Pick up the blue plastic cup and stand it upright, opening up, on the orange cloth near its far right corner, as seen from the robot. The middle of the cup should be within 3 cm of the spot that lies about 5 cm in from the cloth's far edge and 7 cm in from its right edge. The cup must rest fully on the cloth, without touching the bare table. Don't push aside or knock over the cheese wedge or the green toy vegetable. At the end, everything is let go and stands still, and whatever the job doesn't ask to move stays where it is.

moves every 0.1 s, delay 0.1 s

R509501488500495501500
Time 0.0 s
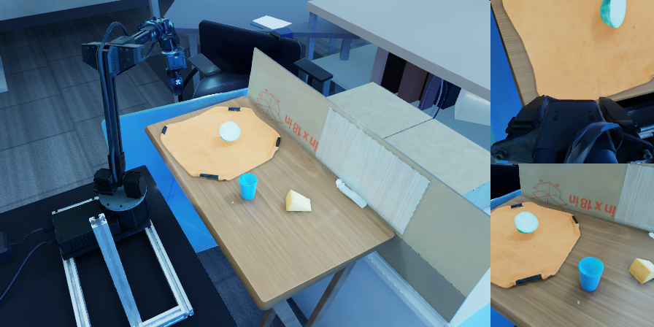C541 R452636480510598485467517593056

R518503477501489501500
R522502470502488502500
R519500479503494501500
R519501479502494501500
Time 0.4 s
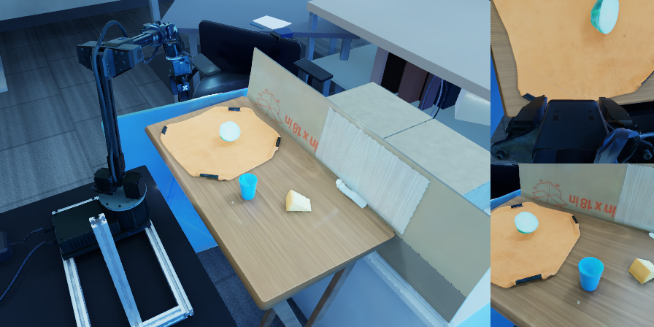C541 R457637472509599486455517588056

R520503475502490501500
R524503470502489501500
R519501479502493501500
R519501478502494501500
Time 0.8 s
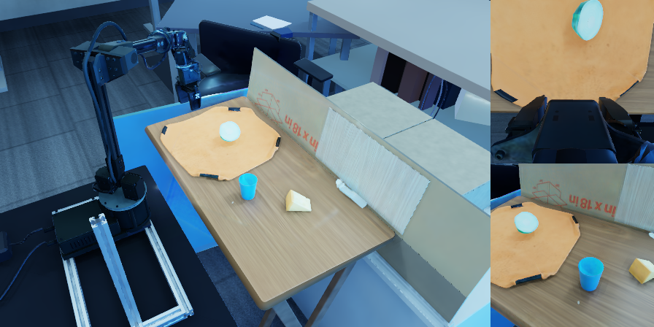C541 R463637462509599489443514581056

R521503474502490501500
R525504469502490501500
R518503479502495500500
R518503478502494500500
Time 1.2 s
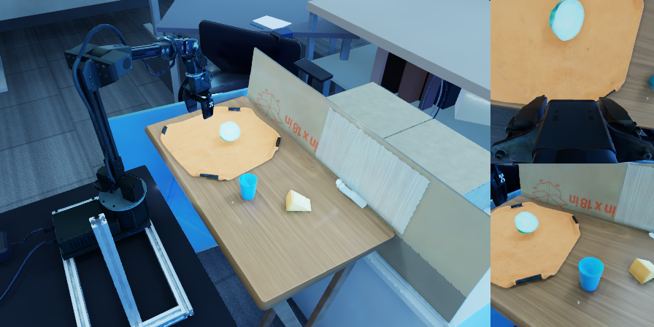C541 R471638453508599491432512572056

R521503474502489501500
R524504468502490502500
R517503478502495501500
R517504478502495501500
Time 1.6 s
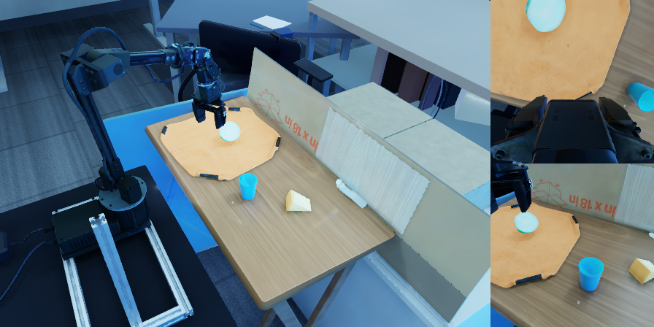C541 R477638443507599492422510561056

R520505474502490501500
R524505468502491501500
R517504477502496501500
R516505477502495501500
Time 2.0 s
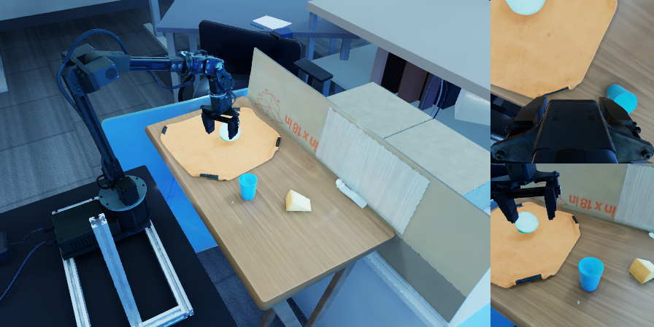C541 R484639434506600494414508550056

R519507474502490501500
R523508468502491501500
R516506477502496501500
R516510478501495501500
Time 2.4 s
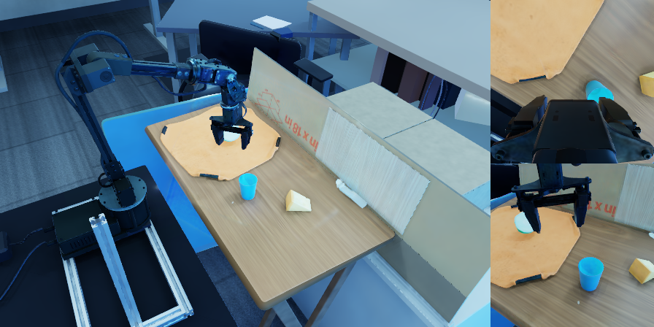C541 R491640424505600497407506537056

R517514478501491502500
R517515477501493502500
R514514480501495502500
R510510487501497501500
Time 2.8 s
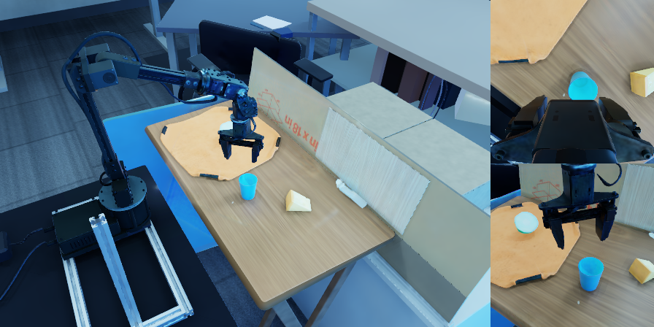C541 R496644415502600498403502524056

R506512494501497501500
R503515498501495500500
R502515499501494501500
R502512500501495501500
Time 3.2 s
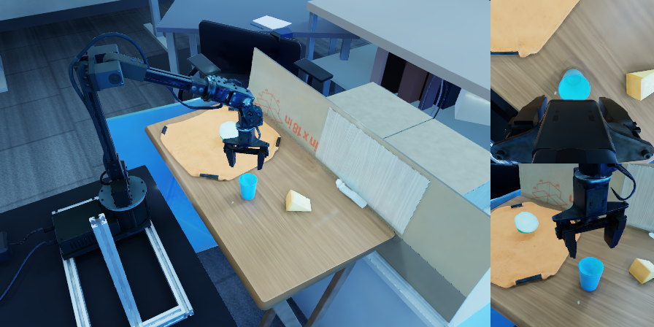C541 R498646414502600499402503519056

R501513500501496501500
R500513499501496501500
R500513499500496501500
R500513499500496501500
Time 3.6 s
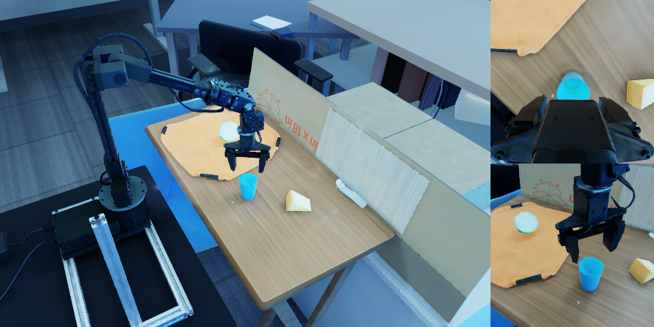C541 R498649414502600500401502513056

R500510499
R500507499
R500505499
R500505499
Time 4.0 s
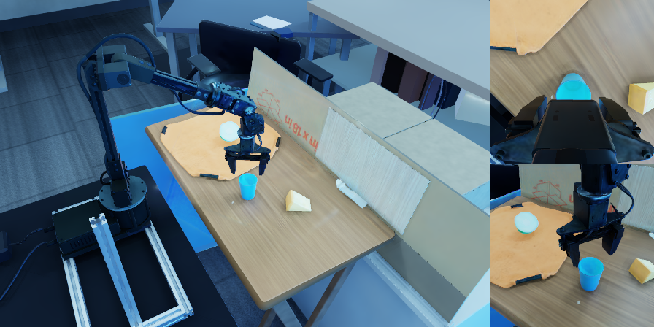C541 R498651414501600500401501510056

R500505499
R500505499
R500504500
R500502500
hold
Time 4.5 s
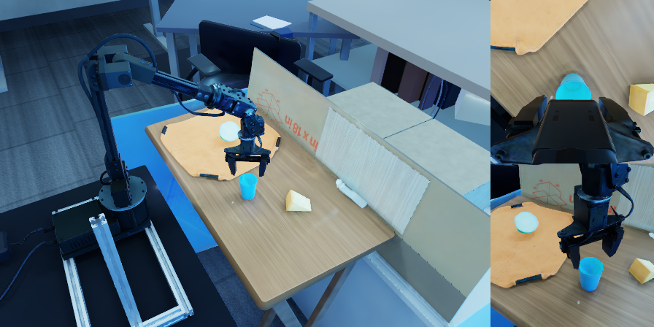C541 R498652414501600500400501510056

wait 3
R500508499
R501513498
R500511498
R500509498
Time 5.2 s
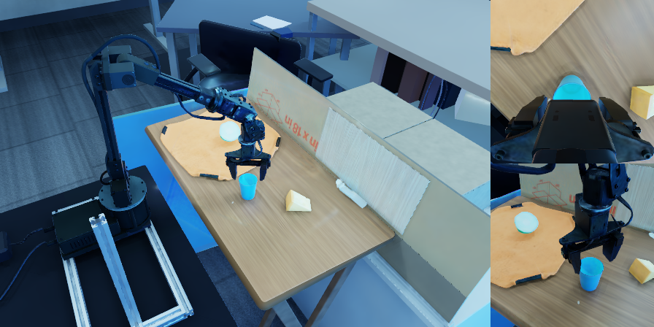C541 R499655414501600500400501510056

R500510499
R499510500
R500508500
R500507500
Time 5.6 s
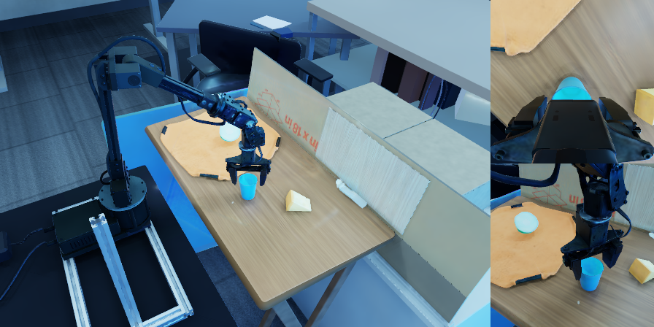C541 R499658414501600500400501510056

R500508500
R499508500
R500505500
R499502500
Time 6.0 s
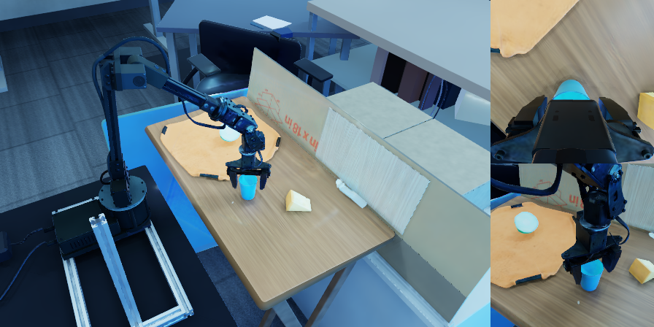C541 R499661414501600500400501510056

hold
hold
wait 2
R501500501501500500460
R500500500500500500460
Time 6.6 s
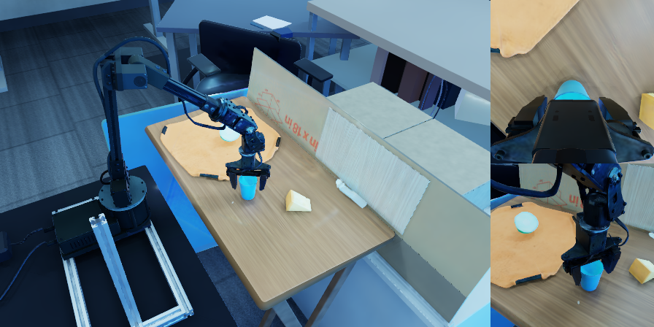C541 R499661414501600500400501510050

R500500500500500500460
R501500500500500500460
R500500500500500500460
R500500499500500500460
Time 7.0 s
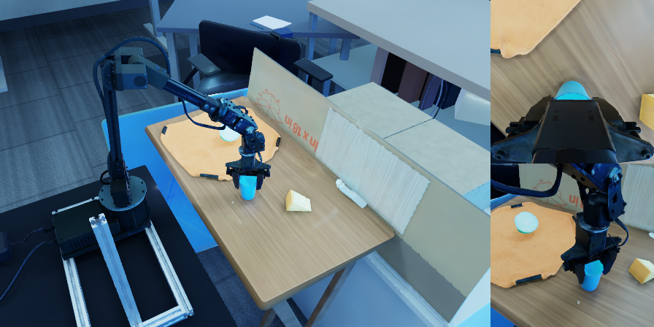C541 R499661414501600501400500510042

R501488499
R500476500
R504473513
R509474526
R511477534
R509484540
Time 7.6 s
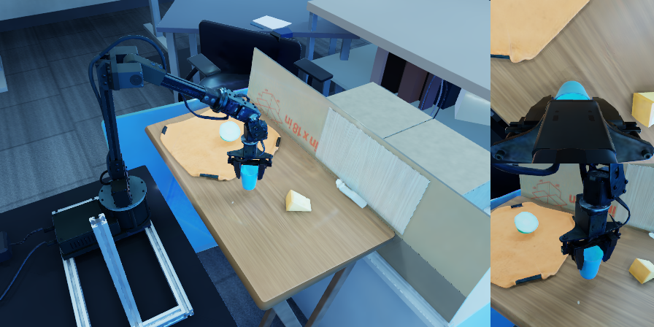C541 R500654418499600500401499511042

R509489541
R508493541
R504496528
R504497529
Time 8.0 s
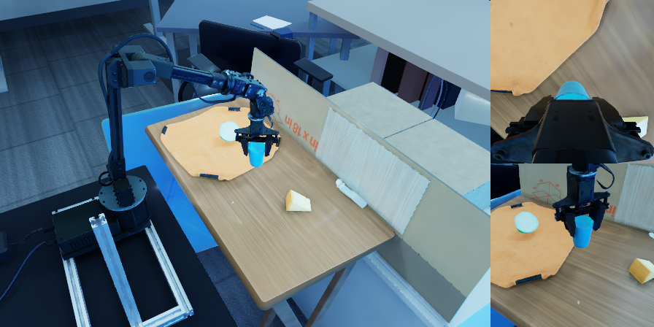C541 R504650431501600501401501510042

R506496534
R508497541
R503499529
R503500529
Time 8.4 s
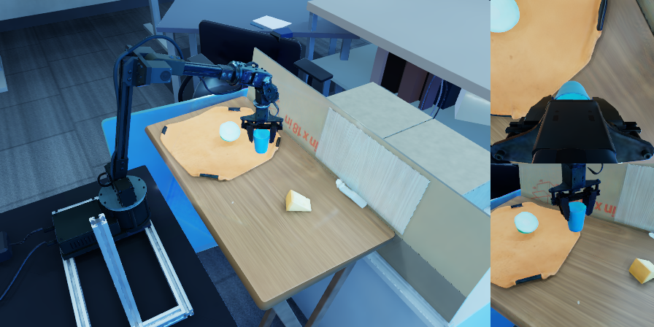C541 R508649442501600501400501510042

R505500534
R507500541
R502501529
R502505527
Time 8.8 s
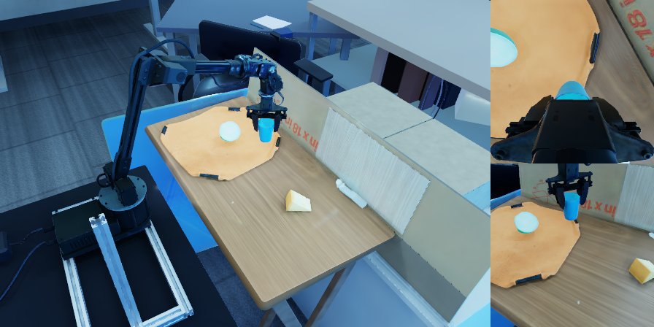C541 R511649454501600501400501510042

R503508528
R504509529
R501508524
R500505518
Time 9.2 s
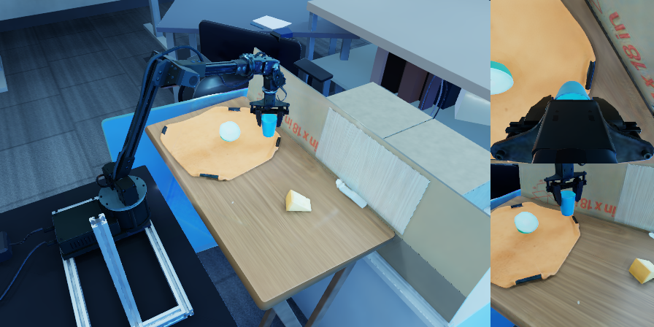C541 R513652463501600501400501510042

R498507510
R497509505
R497508503
R496508503
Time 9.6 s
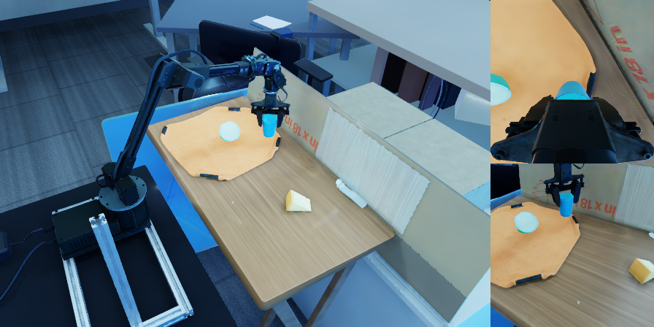C541 R514654465500600500400500509042

R498507504
R497508503
R496508503
R496506503
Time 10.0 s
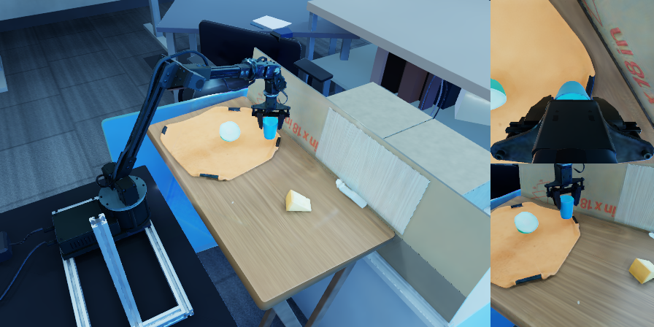C541 R514656466501600501400501509042

R497503504
R497501504
R497500503
R497500504
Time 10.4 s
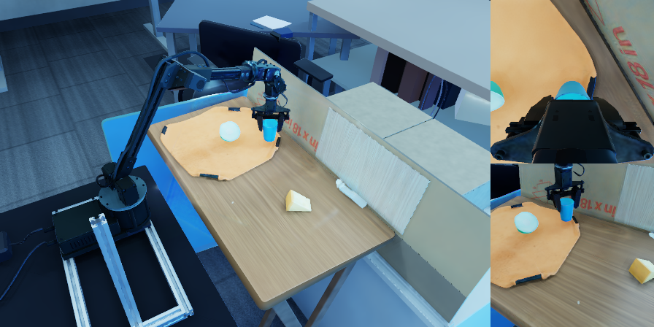C541 R514658466501600501400501509042

R497500504
R497500503
R499499501
hold
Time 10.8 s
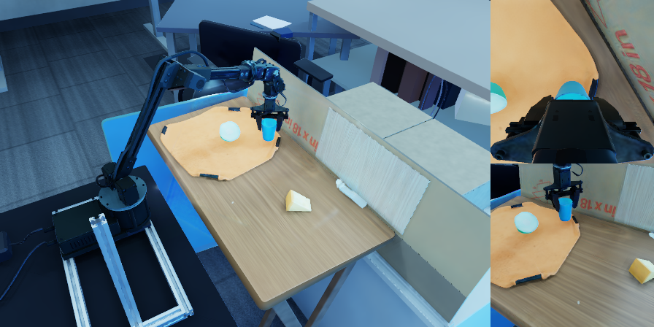C541 R514658466501600501400501509042

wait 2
R500503500
R500505500
R500508500
R499510500
R499510500
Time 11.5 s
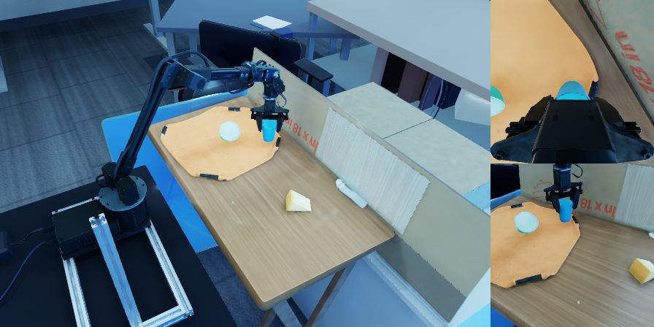C541 R514659467501600501400501509042

R499509499
R499508499
R500500500
R500500500500500500490
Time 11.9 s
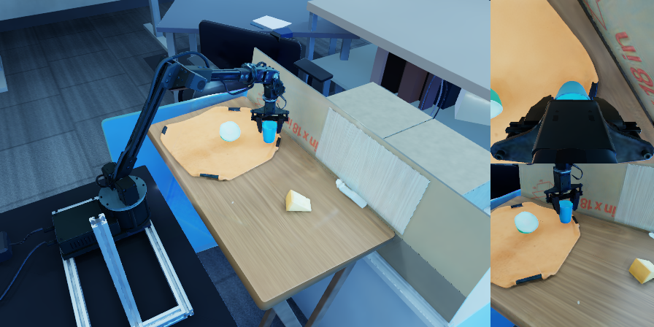C541 R514660467502600502400502509042

R499502500
R500502500
R500502500500500500514
R499502499500500500514
R499502499500500501513
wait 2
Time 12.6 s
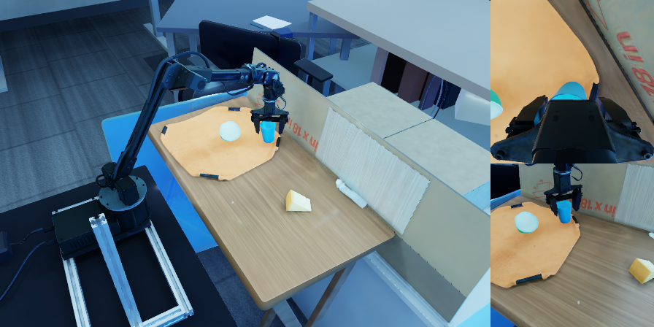C541 R514661467501600502400501510055

hold
hold
R500480500
R501459500
R495449495
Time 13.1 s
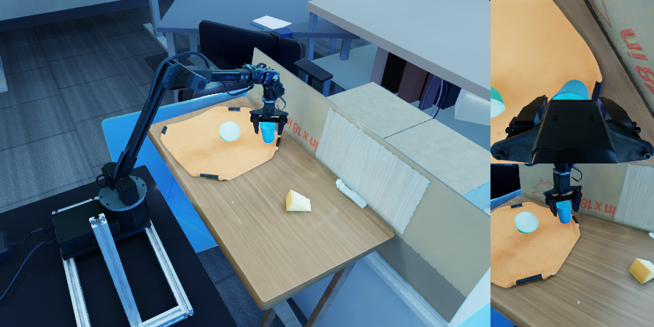C541 R513660466499600500400499510055

R492441492502500497500
R494459494502500497500
R499481497
R500494499
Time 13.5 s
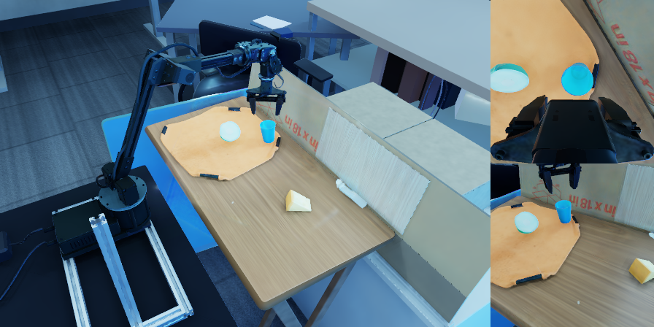C541 R511643464501600502400500510055

R500497499
R501497499
R501497499
R500498499
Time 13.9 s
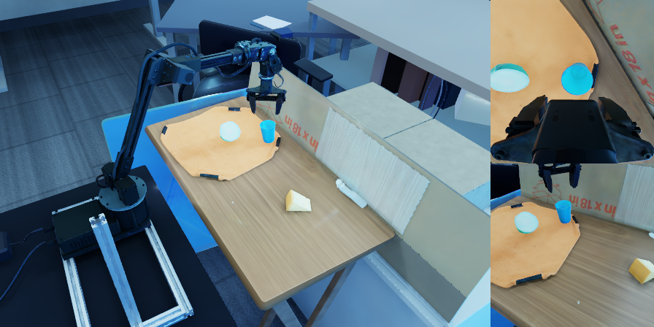C541 R511643464501600502400501510055

hold
hold
hold
hold
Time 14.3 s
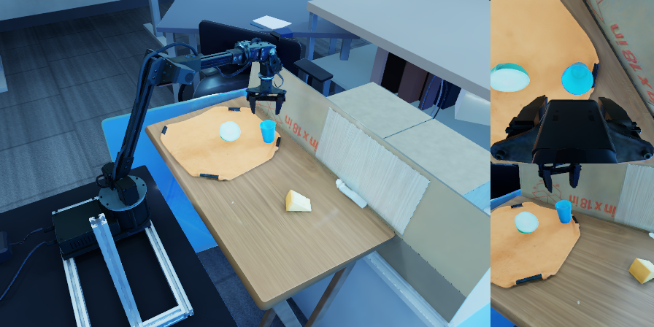C541 R511643464501600502400500510055

hold
hold
hold
hold
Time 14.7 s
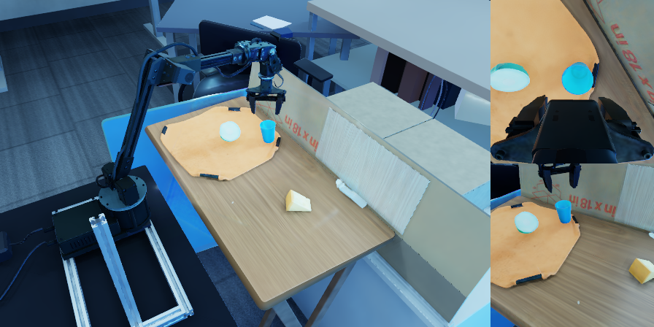C541 R511643464501600502400500510055

done
